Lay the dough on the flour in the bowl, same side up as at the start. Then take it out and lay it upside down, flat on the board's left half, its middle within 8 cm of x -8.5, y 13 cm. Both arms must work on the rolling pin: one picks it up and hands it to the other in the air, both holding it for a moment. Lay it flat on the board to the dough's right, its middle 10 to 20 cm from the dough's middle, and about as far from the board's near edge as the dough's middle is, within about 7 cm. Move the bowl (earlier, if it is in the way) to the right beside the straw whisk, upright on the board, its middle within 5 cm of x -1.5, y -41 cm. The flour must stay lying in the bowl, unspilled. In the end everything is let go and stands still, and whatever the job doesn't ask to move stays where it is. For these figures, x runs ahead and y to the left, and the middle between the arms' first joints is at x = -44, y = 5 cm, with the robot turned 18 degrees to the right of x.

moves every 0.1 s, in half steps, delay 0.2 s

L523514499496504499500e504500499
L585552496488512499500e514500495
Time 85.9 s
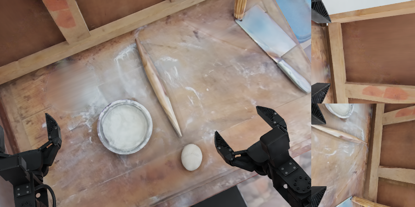C577 R548724292459556572586496551108e612655176 L423726294476528593597501525108e461684155

L672596486476526496500e527500490
L749628467469536493500e538498487
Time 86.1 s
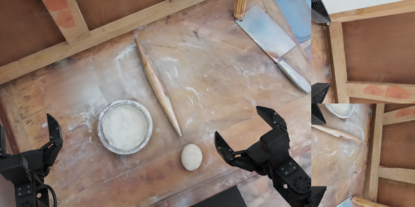C577 R548724292459556572586496551108e612655176 L426728294477529593597502523108e462684155

L791626443466544494500e543496482
L690576455481530495500e528496488
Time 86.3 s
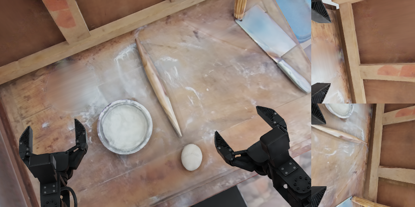C577 R548724292459556572586496551108e612655176 L445738293487538592599503513108e465684154

L691558441482530496500e530494487
L732558416479538501500e535492484
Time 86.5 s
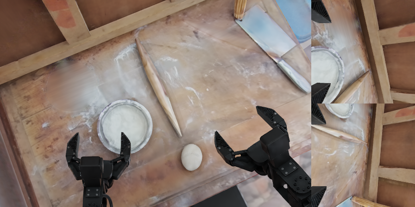C577 R548724292459556572586496551108e612655176 L471749287500547588600502499108e468684153

L687542432484528496500e530494487
L654522434490526498500e524494487
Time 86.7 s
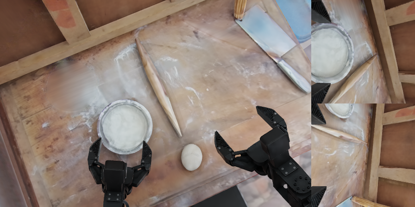C577 R548724292459556572586496551108e612655176 L488755282508552585599503488108e471683152

L646516432491526502500e523492489
L635512434490522498500e521492489
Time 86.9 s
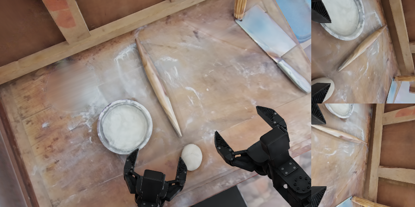C577 R548724292459556572586496551108e612655176 L507758275517556581598501479108e474682150

L556502472496510499500e510496494
L510502494
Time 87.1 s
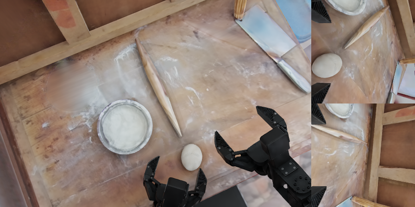C577 R548724292459556572586496551108e612655176 L521760268524559577595500470108e476682149

hold
hold
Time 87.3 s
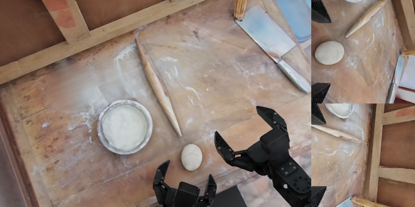C577 R548724292459556572586496551108e612655176 L525760266526559576595500467108e477681149

hold
L504514507500500500471
L506526518500500500471
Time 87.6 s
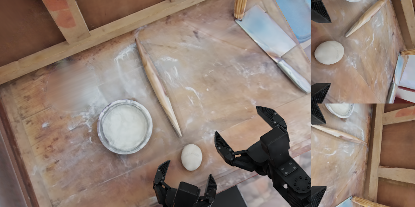C577 R548724292459556572586496551108e612655176 L526760266526559576594500467108e477682149

L507528524500498500475
L505522522500498500486e479518538
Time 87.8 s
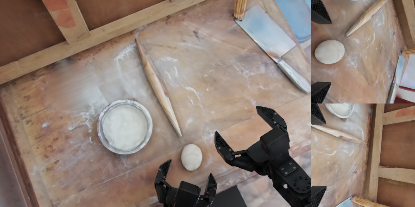C577 R548724292459556572586496551108e612655176 L526762267526560576594500467100e478682150

L503514513e466514531
L502510511
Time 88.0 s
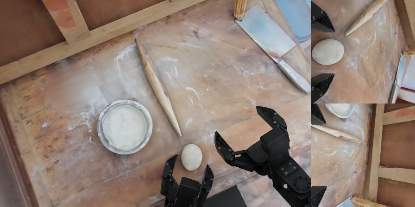C577 R548724292459556572586496551108e612655176 L527764269526560576595499468081e478683153

L506512508
L504510507
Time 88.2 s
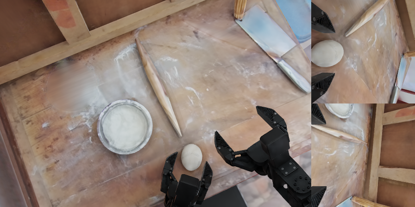C577 R548724292459556572586496551108e612655176 L527766270525560576595500468080e475685156

L506508508e480508524
L506510510e475510527
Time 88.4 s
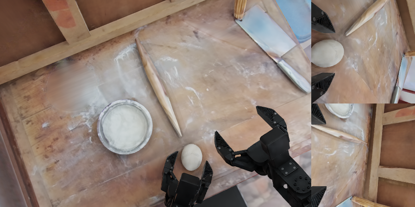C577 R548724292459556572586496551108e612655176 L527767271526560576595500468080e474685158

L502508509
L502506507
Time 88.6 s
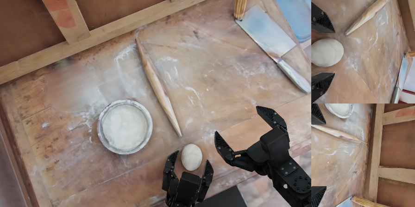C577 R548724292459556572586496551108e612655176 L527768272525560576595499469080e473686159

L505508505
L505504503e488504516
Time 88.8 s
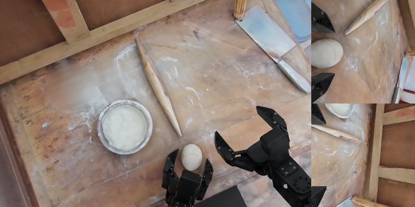C577 R548724292459556572586496551108e612655176 L527769273526560576595500468080e472687161

L504500501e487504511
hold
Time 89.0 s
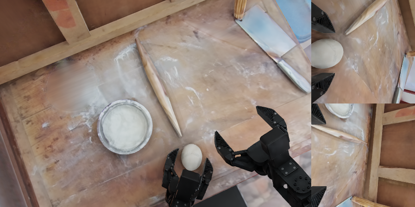C577 R548724292459556572586496551108e612655176 L528770273526560576595500468080e472687162

hold
hold
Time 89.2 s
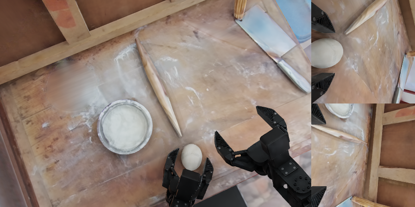C577 R548724292459556572586496551108e612655176 L528770273526560576595500468080e470687163

L502500500500500500460
L500500500500500500460
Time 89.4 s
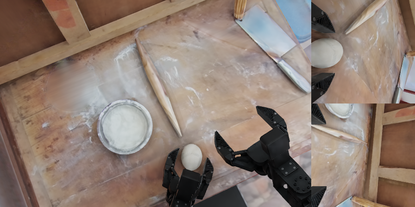C577 R548724292459556572586496551108e612655176 L528770273526560576595500468080e470687163

L500500500500500500461
L500500500500500500478e483502510
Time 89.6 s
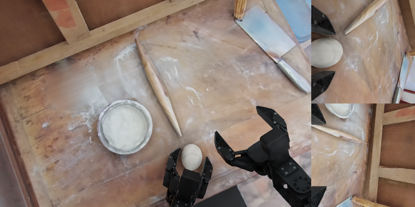C577 R548724292459556572586496551108e612655176 L528770273526560576595500468064e470687163

L500500500500500500480e478502513
L502498500500502502480
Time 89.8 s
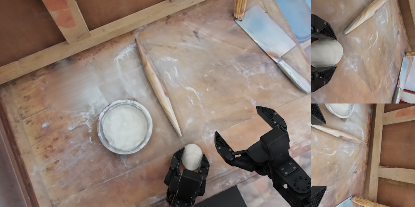C577 R548724292459556572586496551108e612655176 L528770273526560576595500468054e470687164

L479476511500502500480
L453454524500504500490
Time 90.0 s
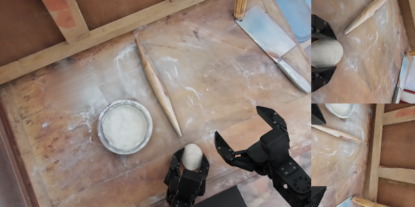C577 R548724292459556572586496551108e612655176 L528770273526560576595500468054e468687164

L427432540
L421418547502504500490
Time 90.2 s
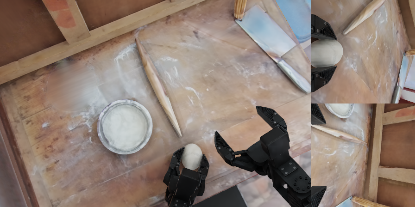C577 R548724292459556572586496551108e612655176 L526767274527560575594500466054e466687164

L432430543e431490512
L438448536502502500490
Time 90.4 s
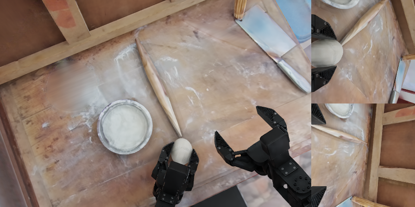C577 R548724292459556572586496551108e612655176 L519761277528561574594500465054e460686163

L445468530500504500490
L443476532
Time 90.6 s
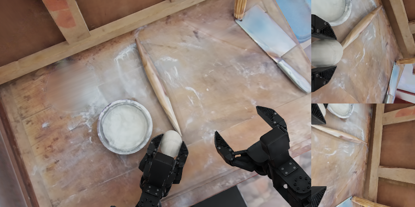C577 R548724292459556572586496551108e612655176 L512755281529560574593500464054e454686164

L441490533502502500490
L443498532
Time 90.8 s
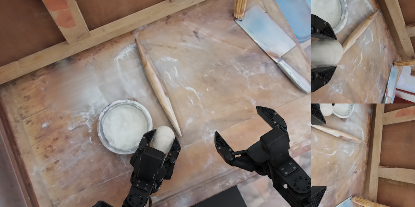C577 R548724292459556572586496551108e612655176 L507752284530560574593499462054e450685166

L443504532500502500490
L445504530500502500490
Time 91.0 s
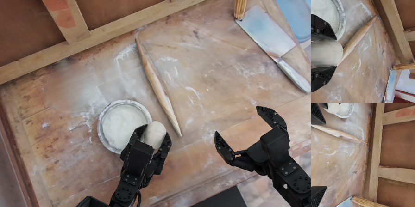C577 R548724292459556572586496551108e612655176 L501752287531560574592500461054e447684167

L464500520
L472500516501500502490
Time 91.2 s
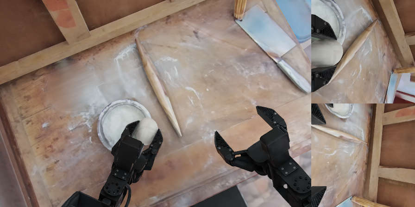C577 R548724292459556572586496551108e612655176 L496752289532560573592499460054e445684169

L476502515
L476502515500502500490
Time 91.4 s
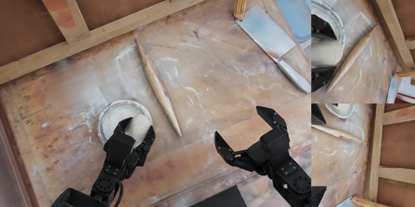C577 R548724292459556572586496551108e612655176 L492753291532560573592500460054e443683170

L478500513
L478498513
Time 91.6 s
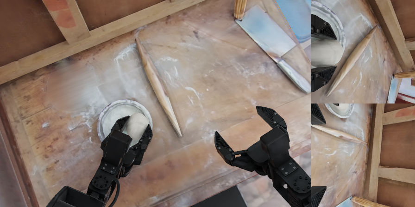C577 R548724292459556572586496551108e612655176 L490753292532560573591500460054e442683171

L481498512
L485498511
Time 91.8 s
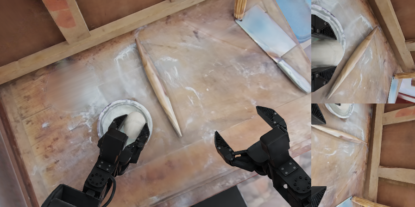C577 R548724292459556572586496551108e612655176 L488753293533560573591500459053e442683172

L487498511
L485498511
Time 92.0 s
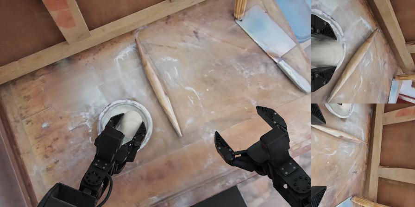C577 R548724292459556572586496551108e612655176 L487754294533560573591500459053e441683172

L485498511
L486498509
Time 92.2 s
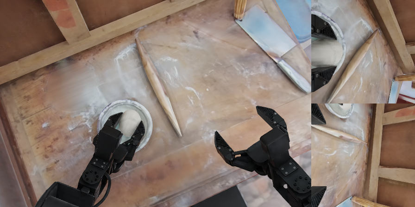C577 R548724292459556572586496551108e612655176 L486754294533560573591500459053e441683173

L488498507
L495496505
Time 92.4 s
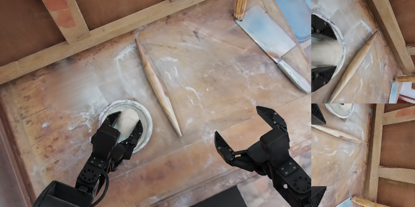C577 R548724292459556572586496551108e612655176 L484754295533560573591500459053e440683173

L499496504
L499496504
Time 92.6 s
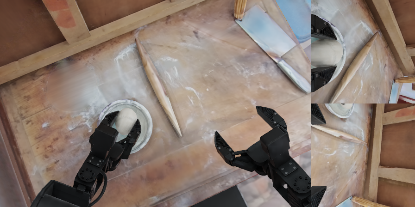C577 R548724292459556572586496551108e612655176 L483754295533560573591500459053e440683173

L499496504
L499496504
hold
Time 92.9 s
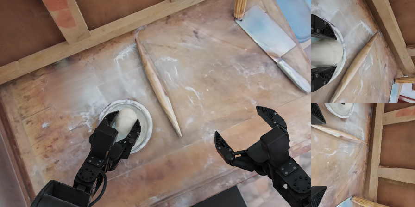C577 R548724292459556572586496551108e612655176 L483754295533560573591500459053e440683173

hold
hold
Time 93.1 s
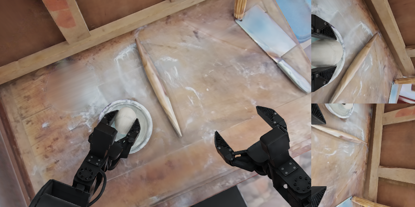C577 R548724292459556572586496551108e612655176 L483754296532560573591500459053e440682174

hold
L500508500
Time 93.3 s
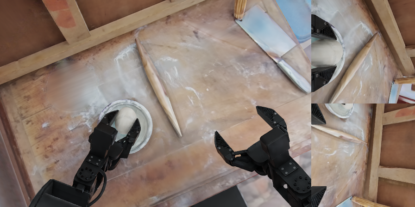C577 R548724292459556572586496551108e612655176 L483754296533560573591500459053e439682174

L500518500
L500520498
L502516499
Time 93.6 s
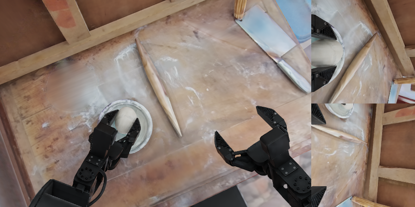C577 R548724292459556572586496551108e612655176 L483755296532560573591500459053e439682174

L502514500
L500516498
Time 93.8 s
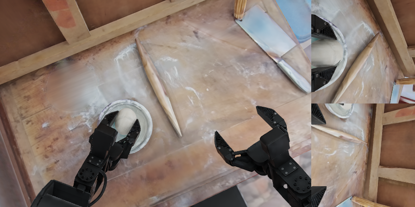C577 R548724292459556572586496551108e612655176 L483756296532560573591500459053e440683174

L500516498
L502516499
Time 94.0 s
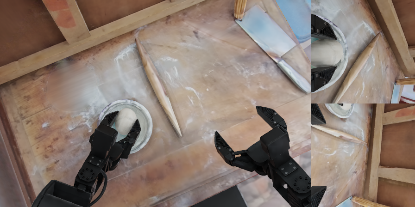C577 R548724292459556572586496551108e612655176 L483758296532560573591500459053e440683175

L502510500
L502504500
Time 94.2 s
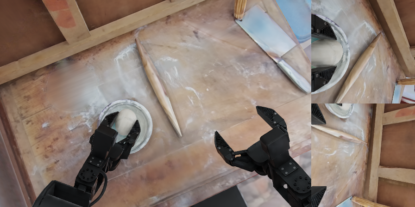C577 R548724292459556572586496551108e612655176 L483759296532560573591500460053e441683175

hold
hold
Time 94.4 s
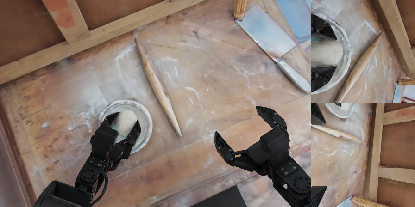C577 R548724292459556572586496551108e612655176 L483760296532560573591500459053e441683175

hold
L500500498500502500520
L500500498500502500520
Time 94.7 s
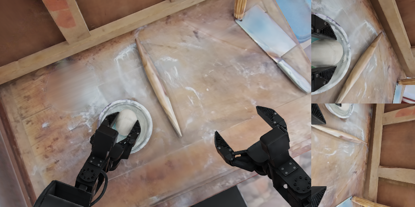C577 R548724292459556572586496551108e612655176 L483760296532560573591500459053e441683175

L498500500500500500517
L500502498500500500507
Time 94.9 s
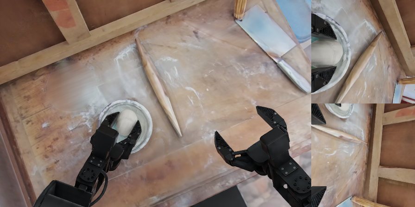C577 R548724292459556572586496551108e612655176 L483760296533560573591500459060e441683175

L500502500509496498500
L498502501515490495500
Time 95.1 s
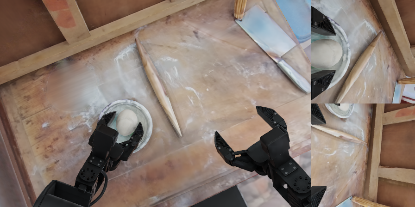C577 R548724292459556572586496551108e612655176 L483760296533560573591500459071e441683175

L499510496520484493500
L496506499525482490500
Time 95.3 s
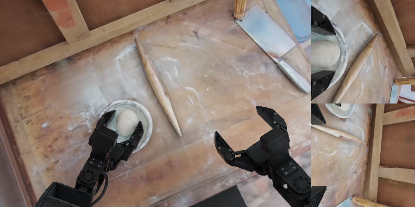C577 R548724292459556572586496551108e612655176 L483759297532556577592501461072e442684174

L497510495525482490500
L495510497525482492500
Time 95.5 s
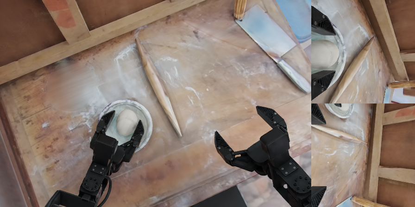C577 R548724292459556572586496551108e612655176 L483759297529547583594502466072e446685173

L497510497523484491500
L496510499520484493500
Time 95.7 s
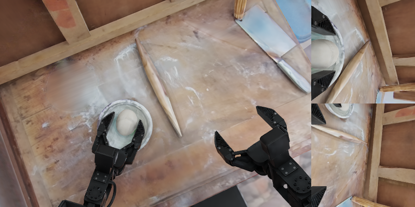C577 R548724292459556572586496551108e612655176 L483759297525538589596501472072e450686172

L494508499509490496500
L496506499
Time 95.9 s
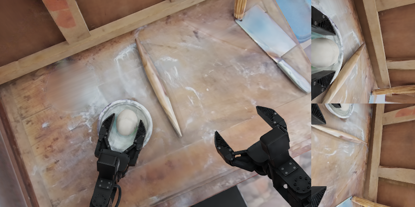C577 R548724292459556572586496551108e612655176 L483759297522529593597500477072e455688174

L494502501
L496502501
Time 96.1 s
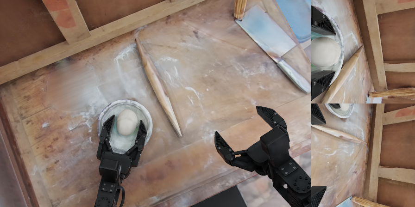C577 R548724292459556572586496551108e612655176 L483760297519526594598500480072e458688176

L496500501
hold
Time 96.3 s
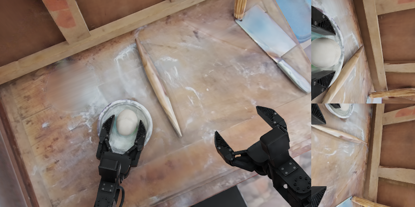C577 R548724292459556572586496551108e612655176 L483760297519527594598500480072e458688176

hold
hold
